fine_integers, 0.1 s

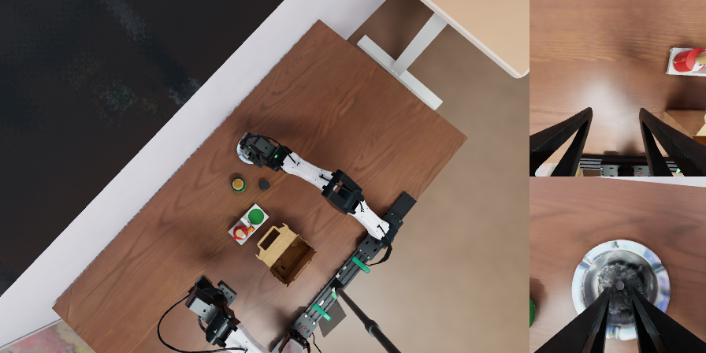R 588 -181 22, 50 6 -86, 13 -99 0, 29. L 328 283 183, 24 0 -97, -1 -100 -1, 60. Camera 358 -5 1345, 10 -9 -99, -75 -66 -1
58770,-18103,2221,-29930,-1886,-8171,2859,32762,28267,18265,-31125,222,-3840,5978

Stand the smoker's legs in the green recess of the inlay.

58879,-17539,6243,-29651,-1969,-8893,2896,32780,28274,18266,-31133,197,-3814,5984
